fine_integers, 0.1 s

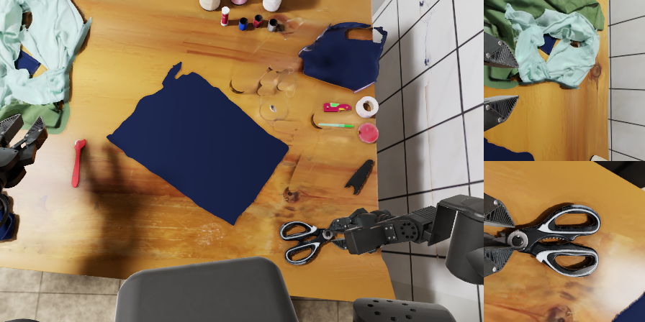R 163 -327 16, -7 34 -94, 98 21 0, 25. L 396 349 143, 80 -9 -59, -10 -99 1, 37. Camera 166 -4 880, 20 -11 -97, -2 -99 10
16270,-32660,1641,-17868,-22200,-3173,2543,39561,34866,14298,27493,-1377,13997,3739

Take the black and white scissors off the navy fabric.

16171,-32723,1615,-17984,-22188,-3265,4266,39548,34888,14270,27493,-1366,13994,3810
